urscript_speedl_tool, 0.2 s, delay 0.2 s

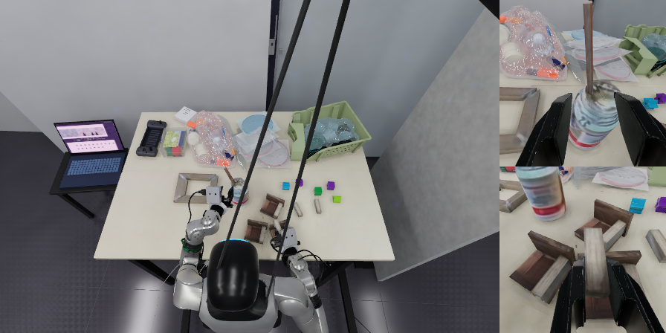R 97 947 337, -29 35 89, 95 3 30, 17. L -98 855 465, 25 26 93, 95 -23 -19, 37. Camera 1034, -1 84 55, 100 1 0

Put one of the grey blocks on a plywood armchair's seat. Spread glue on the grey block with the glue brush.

speedl(in_tool([-0.021, -0.007, -0.008, -0.02, -0.07, -0.04]), a=5) # right
rq_move(255) # right
speedl(in_tool([0.000, 0.000, 0.000, 0.00, 0.00, 0.00]), a=5) # left
rq_move(133) # left
